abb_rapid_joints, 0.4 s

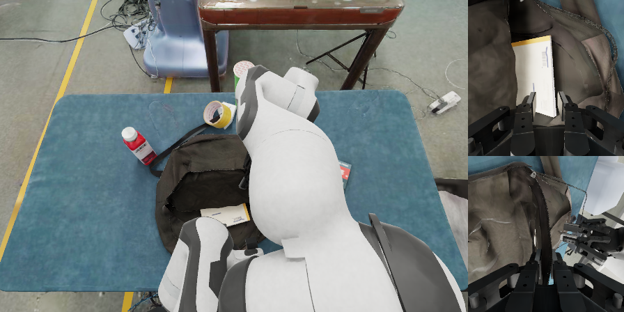R joints -129 -35 131 -109 50 83 29, 446 -50 150, -59 45 -67, -78 -11 61, 10. L joints 40 -30 -86 -164 62 181 -78, 308 12 82, 55 10 -83, -82 -14 -56, 29. Camera 222 -31 861, 39 1 -92, -2 -100 -2
T_ROB_R: MoveAbsJ [-128.6,-34.8,131.5,-108.7,50.3,83.2,29.2], vmax, fine, tool0;
T_ROB_R: g_MoveTo 10.4;
T_ROB_L: MoveAbsJ [40.0,-30.0,-86.0,-164.3,62.3,181.1,-77.8], vmax, fine, tool0;
T_ROB_L: g_MoveTo 29.1;

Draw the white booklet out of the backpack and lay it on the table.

T_ROB_R: MoveAbsJ [-134.9,-31.4,139.4,-109.2,46.4,86.7,31.7], vmax, fine, tool0;
T_ROB_R: g_MoveTo 0.5;
